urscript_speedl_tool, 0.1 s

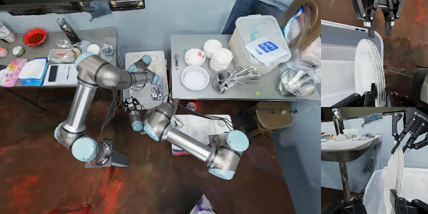R -281 1272 609, -32 27 91, 94 4 33, 50. L -257 1211 739, -51 86 -7, -85 -51 -11, 18. Camera 1076, -1 92 38, 100 1 0

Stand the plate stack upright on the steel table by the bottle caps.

speedl(in_tool([0.007, 0.039, -0.018, 0.15, 0.10, -0.02]), a=5) # right
rq_move(109) # right
speedl(in_tool([-0.002, 0.010, -0.014, 0.09, 0.00, 0.00]), a=5) # left
rq_move(255) # left
